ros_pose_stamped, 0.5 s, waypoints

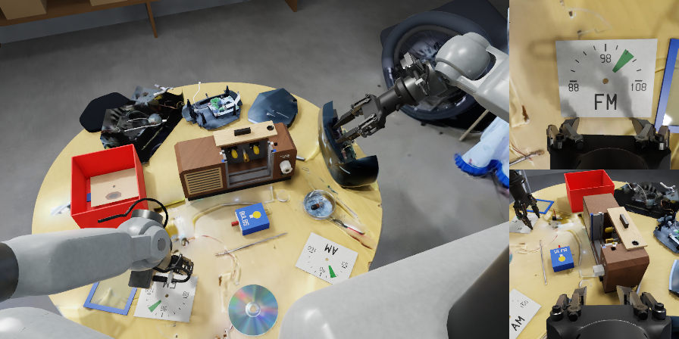R 527 -214 225, 22 66 -72, 96 -29 3, 47. L 405 271 9, 16 -7 -98, 42 91 0, 80. Camera -6 195 891, 58 -20 -79, -33 -94 0
right_pose: {position: {x: 0.5271, y: -0.2136, z: 0.2250}, orientation: {x: -0.740, y: -0.558, z: -0.311, w: 0.212}}
right_gripper: {position: 0.0471}
left_pose: {position: {x: 0.4049, y: 0.2707, z: 0.0086}, orientation: {x: 0.215, y: 0.972, z: -0.018, w: 0.088}}
left_gripper: {position: 0.0799}

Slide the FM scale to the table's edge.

right_pose: {position: {x: 0.5272, y: -0.2136, z: 0.2250}, orientation: {x: -0.740, y: -0.558, z: -0.311, w: 0.212}}
right_gripper: {position: 0.0461}
left_pose: {position: {x: 0.3712, y: 0.2872, z: 0.0066}, orientation: {x: 0.213, y: 0.973, z: -0.017, w: 0.082}}
left_gripper: {position: 0.0798}
